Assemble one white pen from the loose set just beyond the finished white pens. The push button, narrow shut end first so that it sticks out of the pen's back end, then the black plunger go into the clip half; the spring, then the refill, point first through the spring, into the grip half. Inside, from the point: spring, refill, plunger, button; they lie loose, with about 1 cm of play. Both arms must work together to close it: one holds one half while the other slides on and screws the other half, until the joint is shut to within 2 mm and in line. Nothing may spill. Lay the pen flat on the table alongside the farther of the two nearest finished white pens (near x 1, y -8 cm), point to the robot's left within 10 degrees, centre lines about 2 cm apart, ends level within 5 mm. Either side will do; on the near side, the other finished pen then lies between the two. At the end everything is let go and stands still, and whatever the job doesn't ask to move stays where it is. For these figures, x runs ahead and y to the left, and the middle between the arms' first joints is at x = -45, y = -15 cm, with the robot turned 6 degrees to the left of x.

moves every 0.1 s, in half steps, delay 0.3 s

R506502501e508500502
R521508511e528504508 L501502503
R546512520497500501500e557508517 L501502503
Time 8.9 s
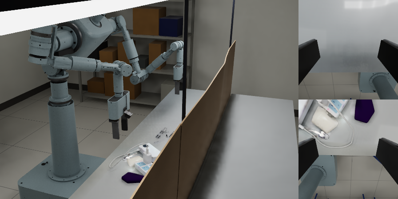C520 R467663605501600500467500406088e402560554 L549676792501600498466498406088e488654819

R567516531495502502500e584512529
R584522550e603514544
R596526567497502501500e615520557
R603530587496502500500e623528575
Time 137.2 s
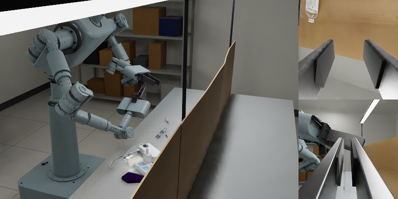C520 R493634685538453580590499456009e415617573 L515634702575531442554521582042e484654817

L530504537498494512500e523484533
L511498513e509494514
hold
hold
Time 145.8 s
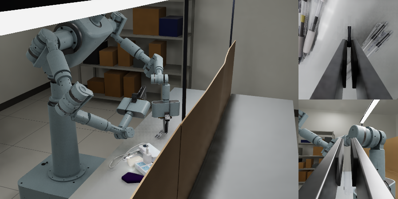C520 R493634685538453580590499456009e415617573 L523703698501600501402501482005e511619784

hold
L500500500500502500500e501502503
L502498501499510497500e500504504
L503498504499518493500e499510511
L504498502498526490500e498514512
L502498501499536486500e496518516
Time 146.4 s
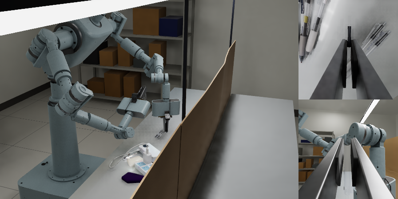C520 R493634685538453580590499456009e415617573 L523703698501600501401501484005e511619784

L504494500498542483500e494522520
L504490497499548481500e493524521
L502486496499552477500e492526523
L499478493498554474500e490530527
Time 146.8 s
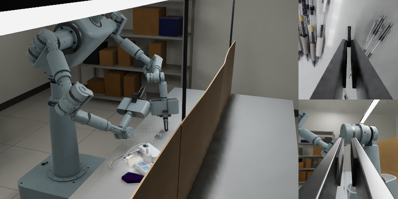C520 R493634685538453580590499456009e415617573 L524701698512599497402513512005e511622787

L498470490500556470500e488530527
L497460489501558469500e487530529
L495452488500558466500e485532533
L492444489501556464500e484532534
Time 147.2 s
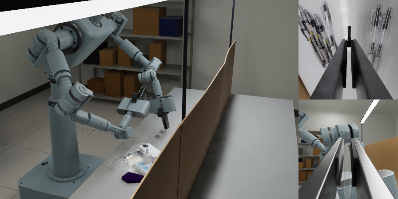C520 R493634685538453580590499456009e415617573 L525696696530595488420532550005e509628793

L490434493502554462500e482532533
L488424493500550462500e481532535
L488418498501546460500e481530535
L487412502502542458500e480528533
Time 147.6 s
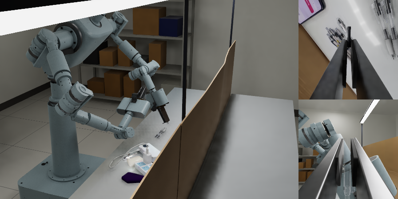C520 R493634685538453580590499456009e415617573 L524683693547584472461548579005e505635799

L486410509501536460500e480526533
L485410515501530460500e481524531
L487410520502526462500e482522529
L487414525503522465500e483520527
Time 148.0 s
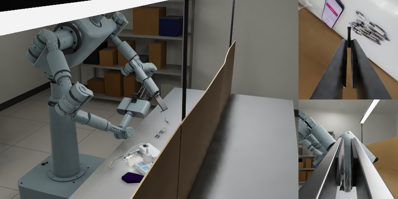C520 R493634685538453580590499456009e415617573 L521663693559567455505552585005e501641806

L490422527501516469500e484518525
L492430528501512473500e484516521
L492440528502508476500e488512518
L494452524501506480500e490510515
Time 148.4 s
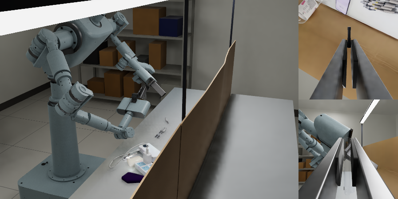C520 R493634685538453580590499456009e415617573 L519644698567550445534545582005e498645812

L496466516500504487500e492508511
L499482511499502493500e496504507
L500494504e498502504
hold
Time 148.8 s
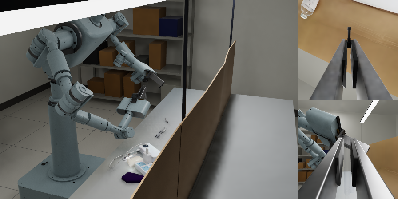C520 R493634685538453580590499456009e415617573 L518633703571540442544539581005e496647815

hold
hold
hold
L497498496502500496500e496502495
